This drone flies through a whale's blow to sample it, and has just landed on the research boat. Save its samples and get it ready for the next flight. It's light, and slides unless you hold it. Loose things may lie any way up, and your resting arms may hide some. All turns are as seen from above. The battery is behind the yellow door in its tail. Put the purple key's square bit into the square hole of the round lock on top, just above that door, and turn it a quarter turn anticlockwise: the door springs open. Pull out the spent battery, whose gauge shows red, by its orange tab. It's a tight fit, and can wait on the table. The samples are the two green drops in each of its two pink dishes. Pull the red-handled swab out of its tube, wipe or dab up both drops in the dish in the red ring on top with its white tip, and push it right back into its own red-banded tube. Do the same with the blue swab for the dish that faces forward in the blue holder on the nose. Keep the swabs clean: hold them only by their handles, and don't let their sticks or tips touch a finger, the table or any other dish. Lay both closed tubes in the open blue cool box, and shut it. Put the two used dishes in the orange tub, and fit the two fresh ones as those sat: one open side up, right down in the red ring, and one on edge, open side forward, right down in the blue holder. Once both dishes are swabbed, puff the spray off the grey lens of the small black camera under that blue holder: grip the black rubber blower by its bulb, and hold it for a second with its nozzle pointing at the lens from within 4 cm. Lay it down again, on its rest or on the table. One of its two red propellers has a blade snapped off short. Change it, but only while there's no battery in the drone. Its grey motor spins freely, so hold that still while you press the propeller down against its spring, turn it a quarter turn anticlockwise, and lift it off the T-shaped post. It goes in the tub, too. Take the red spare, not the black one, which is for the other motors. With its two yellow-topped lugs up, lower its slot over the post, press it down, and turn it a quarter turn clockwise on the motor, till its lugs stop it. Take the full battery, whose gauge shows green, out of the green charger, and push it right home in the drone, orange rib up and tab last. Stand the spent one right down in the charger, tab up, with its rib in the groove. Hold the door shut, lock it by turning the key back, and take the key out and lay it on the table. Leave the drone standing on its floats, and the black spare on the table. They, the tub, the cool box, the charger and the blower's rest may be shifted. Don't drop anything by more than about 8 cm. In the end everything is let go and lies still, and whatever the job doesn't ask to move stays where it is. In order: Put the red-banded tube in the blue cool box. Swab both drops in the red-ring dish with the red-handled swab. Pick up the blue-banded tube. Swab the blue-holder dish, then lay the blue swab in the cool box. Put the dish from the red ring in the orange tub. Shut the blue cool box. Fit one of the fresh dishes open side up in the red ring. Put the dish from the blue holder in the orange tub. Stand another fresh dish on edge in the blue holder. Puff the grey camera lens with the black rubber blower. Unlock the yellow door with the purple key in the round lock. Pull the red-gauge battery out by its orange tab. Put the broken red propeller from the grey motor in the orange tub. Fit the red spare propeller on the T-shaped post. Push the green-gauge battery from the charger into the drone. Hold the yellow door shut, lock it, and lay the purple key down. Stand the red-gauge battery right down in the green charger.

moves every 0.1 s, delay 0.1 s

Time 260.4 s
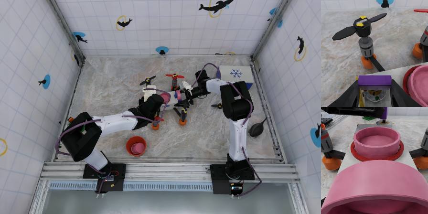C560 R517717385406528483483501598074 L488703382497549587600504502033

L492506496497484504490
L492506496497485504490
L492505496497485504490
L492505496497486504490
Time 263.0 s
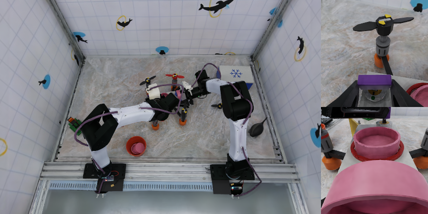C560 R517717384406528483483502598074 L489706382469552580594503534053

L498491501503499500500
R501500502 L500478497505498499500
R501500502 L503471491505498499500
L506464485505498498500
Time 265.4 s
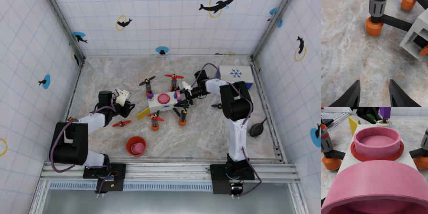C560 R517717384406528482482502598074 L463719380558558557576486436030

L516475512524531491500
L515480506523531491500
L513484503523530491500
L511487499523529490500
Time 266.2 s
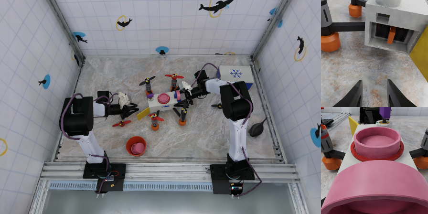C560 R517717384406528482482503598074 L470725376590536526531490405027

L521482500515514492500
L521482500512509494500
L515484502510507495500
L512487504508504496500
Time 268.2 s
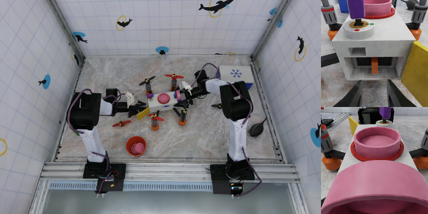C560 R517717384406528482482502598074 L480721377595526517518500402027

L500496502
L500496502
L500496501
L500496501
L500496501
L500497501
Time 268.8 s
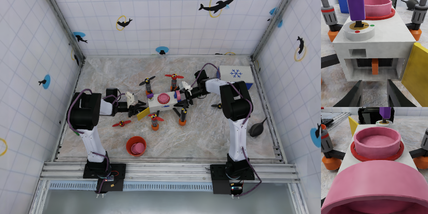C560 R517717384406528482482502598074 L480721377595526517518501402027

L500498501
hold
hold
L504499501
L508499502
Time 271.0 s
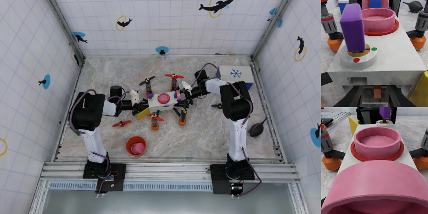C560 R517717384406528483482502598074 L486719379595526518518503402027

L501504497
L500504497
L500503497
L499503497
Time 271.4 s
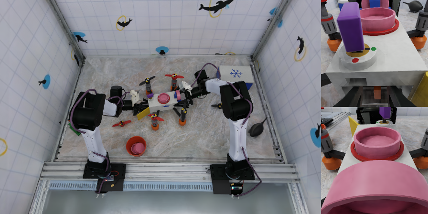C560 R517717384406528483482502598074 L487719379595526518518503402027

L499503497
L499502498
L499502498
L499502499
L499502499
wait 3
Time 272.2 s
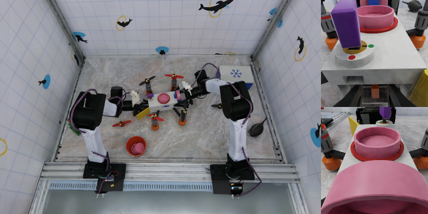C560 R517717384406528483482502598074 L487720379595526518518502402027

hold
hold
hold
hold
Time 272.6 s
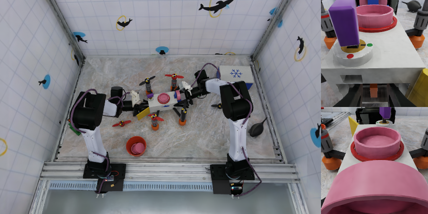C560 R517717384406528483482502598074 L487720378595526517518501402027

L500499500500500500473
L500499500500500500473
L500499500500500500492
L500499500500500500494
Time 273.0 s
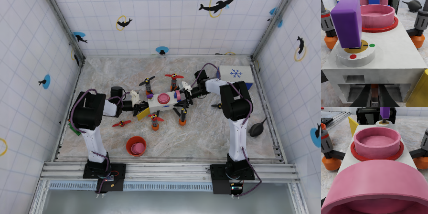C560 R517717384406528482482501598074 L486720379595526518518501402007

L500499500500500500494
L500499500500500500494
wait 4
L493500496498500500494
L486500493496501499494
L481500492497501499494
L477499491496501499494
R504500501 L474500491496500499494
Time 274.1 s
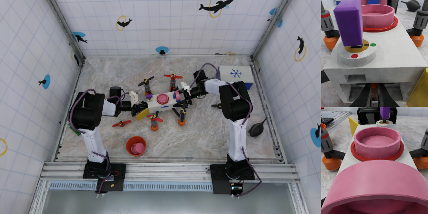C560 R515717384406529481481501598074 L485720378595526517517501401007

R506500502 L471500492497499498494
R509500503 L468500493497498498494
R512500505 L465501494497497499493
R514500506500503501490 L464501496496496500493
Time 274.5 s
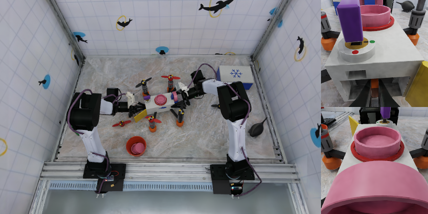C560 R513717382406529479479502598074 L480720376596525514514501401008

R515500506500503501490 L465502496496496500493
R515500506500503501490 L464502496497496501493
R517500508500503501490 L459502496497495501493
R520500509501504501490 L463502499497494501493
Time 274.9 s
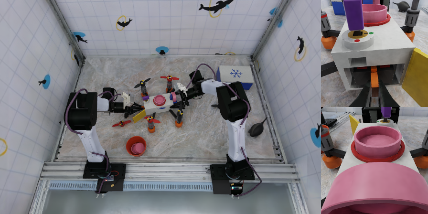C560 R511717382407529478478503598074 L473720374596525512513499401008

R520500509501504501490 L500500500500500500493
R519500509501504501490 L500500500
R519501509501504501490
R518500509501504501490 L498501500
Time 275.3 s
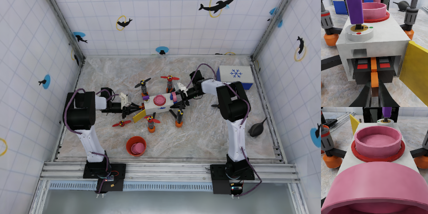C560 R512717382407529478478503598074 L473720374596525512512500401007

R518500509501504501490 L498501500
R518500509501504501490 L498501500
R517500509501504501490 L498501500
R514500508501503501490 L498501499
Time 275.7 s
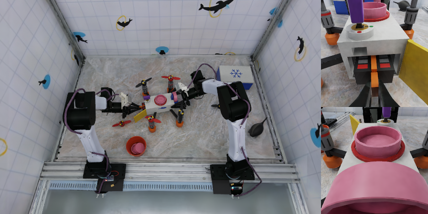C560 R513717382407529479479503598074 L473720374596525512513500401007

R511500507501503501490 L498501498
R506501504 L501501496
R501501502 L502501495
L503501494
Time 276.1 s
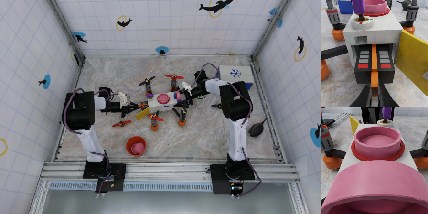C560 R517717384406528481481503598074 L472720376596525515515501401007

L503501495
L503500495
L503500495
L503500495
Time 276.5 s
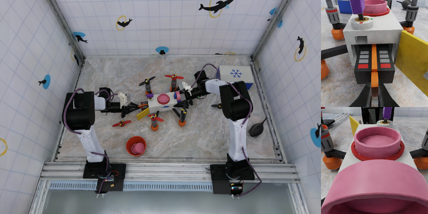C560 R517717383406527482481502598074 L472720375596525515515501401007

L503500496
L503500496
L501500499500500499494
L500500502501499499494
L499500504501498500494
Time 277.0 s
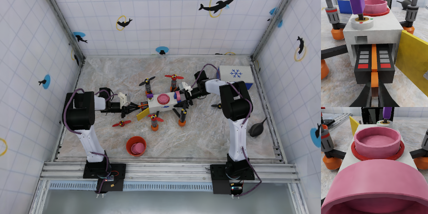C560 R517717383406527482481502598074 L472720375596525515515501401007

L498500505
L498500505
L498500506
L498500506
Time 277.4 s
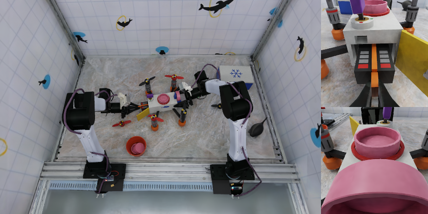C560 R517717383405527482481502598074 L472720375596524515516501401007

L498500506
L498500505
L498500505
L498500505
L498500505
L499500505
L499500504
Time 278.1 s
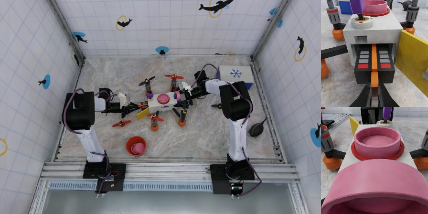C560 R516717384405527482482502598074 L472720375596524516516501401007

L499500504
L499500504
L499500503
L499500503
L499500503
L499500503
L499500503
L499500503
L499500503
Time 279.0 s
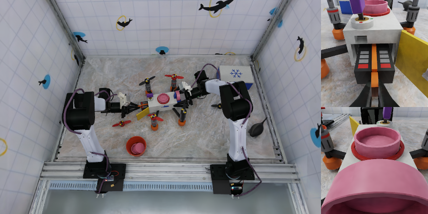C560 R516717384405527482482502598074 L471720376596525516516501401007

L499500502
L499500502
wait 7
L497500498498499499494
L493501497496499499494
L490501496496499499494
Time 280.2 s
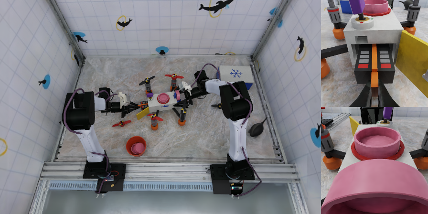C560 R516717384405528482482501598074 L471720376595525516517501401007

L488501495496499500494
L488501494496499500494
L488501493496499500494
L486501493496499499494
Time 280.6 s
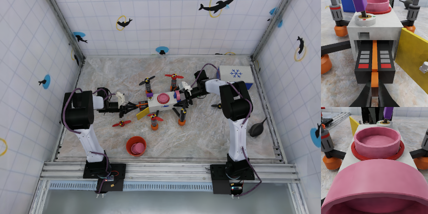C560 R516717384406528483482501598074 L468720376595526517517500401007

L485501493497499499494
L484501493497500499494
L485500491
L491498491
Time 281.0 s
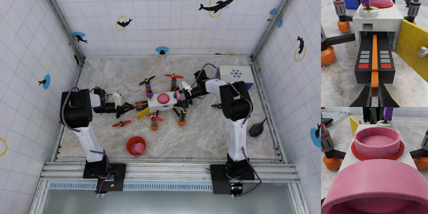C560 R516717384406528483482501598074 L463722377595527517518500402007

L492497489497501498494
L493496489497500498494
L492496490496500498494
L491495492498500498494
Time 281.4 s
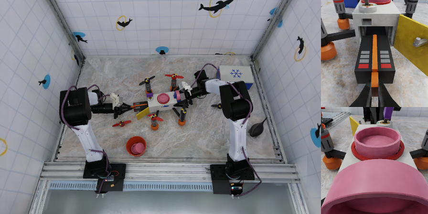C560 R516717384406528483482501598074 L460722375595528517517500402007

L492495495500500498494
L492495495501500497494
L495494494
L498495494498500497494
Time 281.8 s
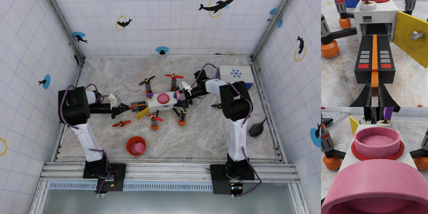C560 R516717384406528483482501598074 L458722375594528517517504401007

L500494494497500497494
L501494495497500497494
L500494496497499497494
L501495495496499497494
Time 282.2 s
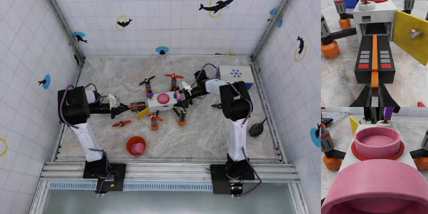C560 R516717384406528483482501598074 L458722375595528517516505401007

L500495496496499497494
L500496497497499497494
L500496498498499498494
L501497499
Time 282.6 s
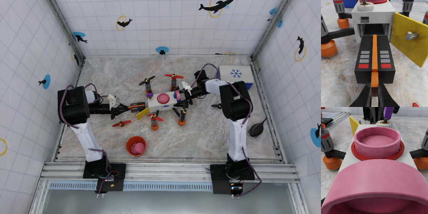C560 R516717384406528483482501598074 L457721374595527516516501401007

L501497500
L501497500
L501498500
hold
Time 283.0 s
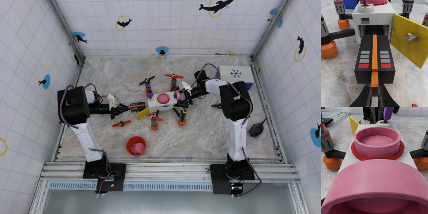C560 R516717384406528483482501598074 L457721374595527516517501401007

hold
hold
hold
hold
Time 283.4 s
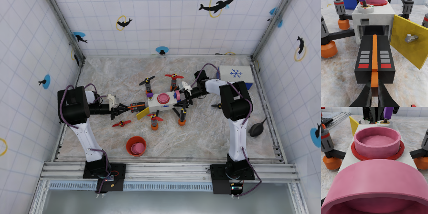C560 R516717384406528483482501598074 L458721374595526516517500401007

hold
hold
R500500500500500500518 L488497499501500506494
R500500501500500500518 L477496497499499512494
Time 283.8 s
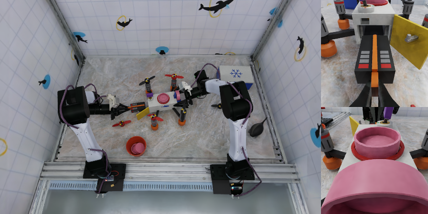C560 R516717384406528482482502598075 L457721374595526517517500402007

R500500501500500500516 L466492495497498520494
R499500506508499501500 L462488494497499525494
R508497510511499502500 L463484489495500528494
R517494512512499502500 L465483484492501529494
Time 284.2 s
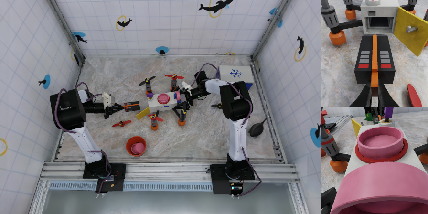C560 R517717382406528480483512598091 L447716374588543522522504403007

R525493514512499502500 L467482477489500529494
R529494514512499502500 L468479473487500529494
R530499511510498502500 L469480468486499529494
R529505507508497502500 L469481466486499529494
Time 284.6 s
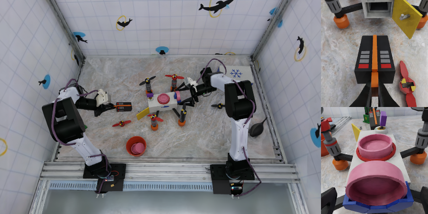C560 R524711385406528483485508599091 L439710370575563521522507403007

R520513504507497501500 L469486464485498530494
R511518501506497501500 L467488463486498530494
R504518500506497501500 L466492464486498530494
R501519503507497501500 L464495464487498530494
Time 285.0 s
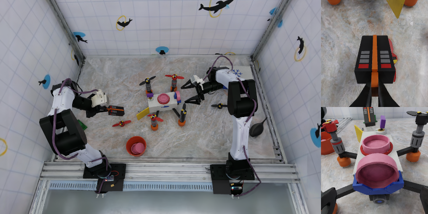C560 R530708385405527483484508598091 L432703360553583516523505403007

R501519505507497501500 L463498466487498531494
R500520507507498501500 L462499466488498532494
R500517506506498500500 L461500466488498532494
R501510505506499500500 L461501465488498532494
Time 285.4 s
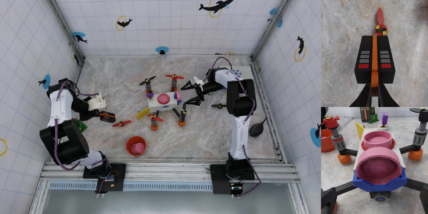C560 R530711386406527482483507598091 L425702354533594512524504403007

R501504505506499500500 L461503463487498532494
R500502505505500500500 L461503463486498532494
R500503504503500500500 L462502466487499533494
R501503502 L464501469487499533494
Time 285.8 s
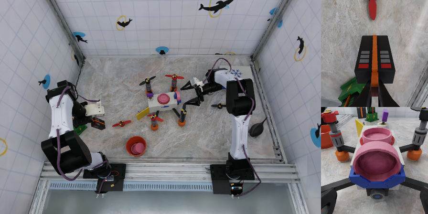C560 R530712387405527482482501598091 L415702344505600505526504403007

R501502500 L470506476488500530494
L473511483490499527494
L477514490493499521494
L479513497497499517494
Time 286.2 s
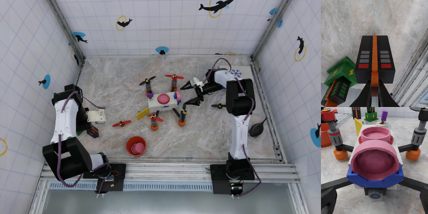C560 R530713387405527482482500598091 L413707337488599495525498403007

L480509502500500514494
L482507504501501512494
L484503505500501511494
L484502504500501511494
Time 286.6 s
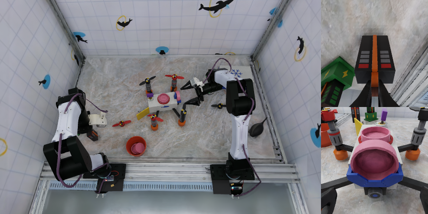C560 R530713387405527483482500598091 L412711337485599494526498404007

L485503503500501511494
L486506502499501510494
L486506502499502510494
L485502503499502510494
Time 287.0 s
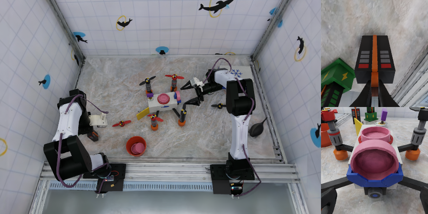C560 R530713387405527483482500598091 L411713337484599495527499404007

L486500503499502510494
L486499503499502510494
L485499503499502510494
L486499503499502510494
L485499503499501510494
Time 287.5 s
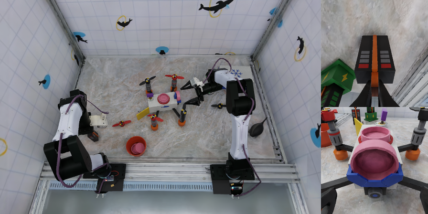C560 R530713387405527483482500598091 L411713337484599495527500404007

L486499502499501509494
L489499500498501507494
L492499498498501505494
L496500498498501503494
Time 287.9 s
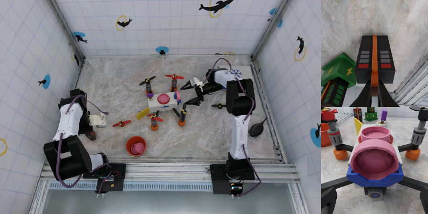C560 R531713387405528483482501598091 L408713338477597496526503403007

L498500498
hold
hold
hold
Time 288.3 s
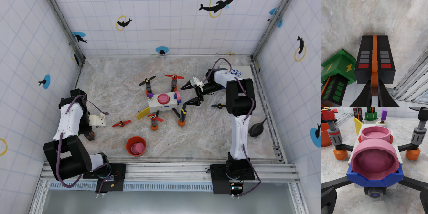C560 R531713387405528482482501598091 L407713338475597496526502403007

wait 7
R500486504500504499500 L501501499500499499520
R501471508500508498500 L500501498500499499520
R501462512503509497500 L500502498500499499515
R499444515509512497500 L500501498
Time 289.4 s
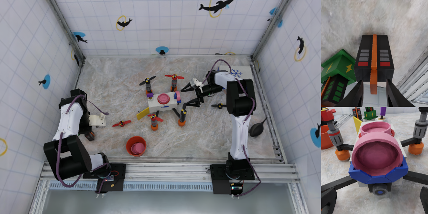C560 R531714386406529484486509599091 L408713338475597495525502403025

R497438514511514498500 L500501498
R492444505509516497495 L502490499
R487448503510518498495 L504479499
R481457495511520498492 L506468500
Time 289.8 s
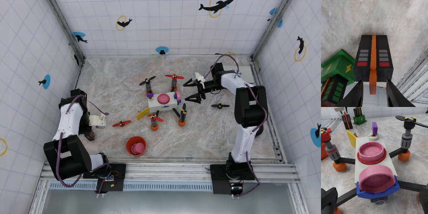C560 R532700384406534499503509600087 L408712338475597494525501403025

R475462487513521498495 L507461502
R479465497514516500500 L507471499
R480466499516518502494 L519478499499502498500
R479469496517520502494 L531482500499506496500
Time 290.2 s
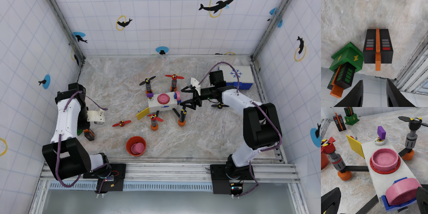C560 R525697376409539513518508598080 L409703339475597495522501403025

R480473487515520502500 L535481504500508496500
R476465487518519504495 L539484505501506494500
R479461492520521506495 L542487505501505494500
R480464490519522507500 L544489506500505493500
